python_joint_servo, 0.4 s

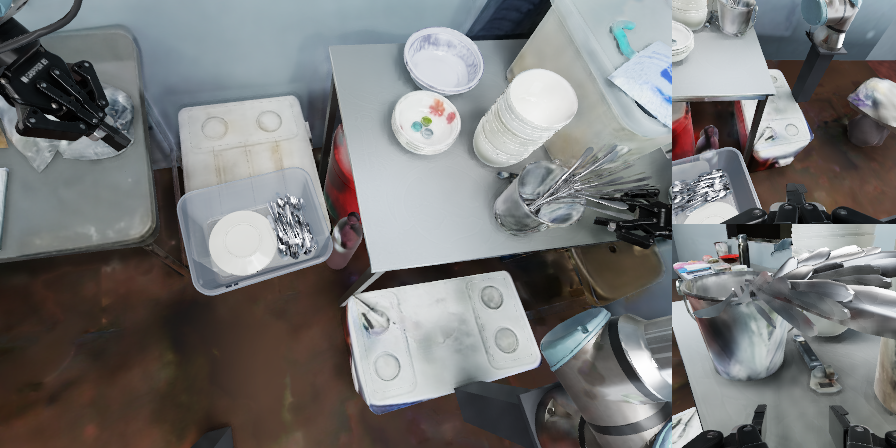R joints 15 -67 118 -92 -46 30, 394 -637 52, 53 70 -47, 80 -60 1, 53. L joints 79 -66 71 -73 -127 -78, 561 264 284, -41 -53 -74, -90 33 26, 0. Camera 259 88 701, 31 -18 -93, -22 -97 11
right.servo_j([0.260, -1.164, 2.065, -1.611, -0.798, 0.532])
right.gripper.move(0.053)
left.servo_j([1.382, -1.143, 1.239, -1.275, -2.216, -1.369])
left.gripper.move(0.000)

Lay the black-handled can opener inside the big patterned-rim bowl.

right.servo_j([0.228, -1.023, 2.096, -1.514, -0.641, 0.364])
right.gripper.move(0.052)
